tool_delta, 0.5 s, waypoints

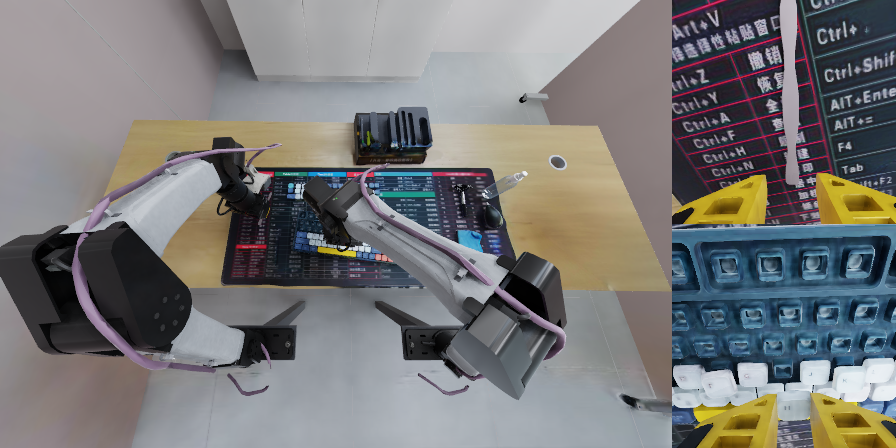R 23 535 108, 2 100 -3, 99 -2 -12, 16. L -237 547 195, 0 100 -1, 97 0 -24, 26. Camera 587, 1 96 27, 100 -1 0

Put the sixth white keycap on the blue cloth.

R507584486502501500484 L492466444500499501501
